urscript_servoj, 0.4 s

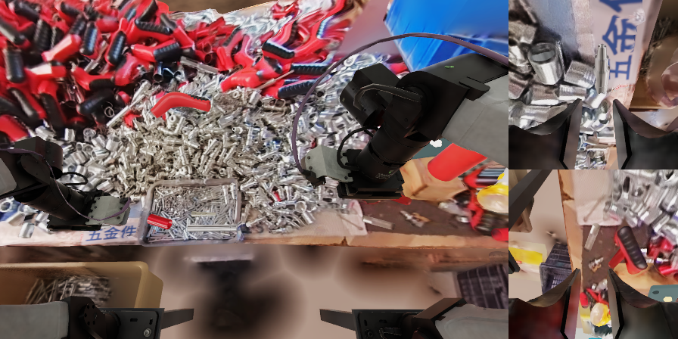R joints 24 89 76 -77 -3 -66, 241 -215 186, -3 5 -100, 100 1 -3, 28. L joints 22 91 46 -44 0 112, 225 425 55, 1 0 -100, -100 0 -1, 33. Camera 57 3 598, 49 1 -87, 0 -100 -1
servoj([0.4272, 1.5614, 1.3288, -1.3428, -0.0583, -1.1556]) # right
rq_move(172) # right
servoj([0.3777, 1.5816, 0.7971, -0.7711, 0.0037, 1.9552]) # left
rq_move(158) # left

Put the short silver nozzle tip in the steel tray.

servoj([0.3750, 1.5816, 0.7946, -0.7889, 0.0001, 1.9548]) # left
rq_move(159) # left
